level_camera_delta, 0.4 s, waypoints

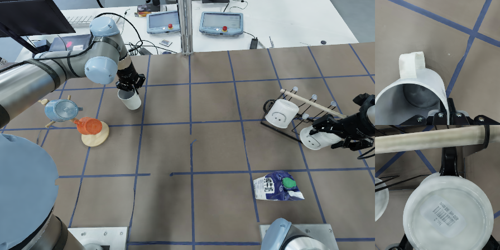R 455 556 185, -12 99 4, 80 12 -58, 79. L -274 601 451, -3 100 -2, 92 4 40, 5. Camera 697, -4 91 41, 100 5 0

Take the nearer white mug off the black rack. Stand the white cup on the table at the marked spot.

R500500500500500500460 L500476501501500500495
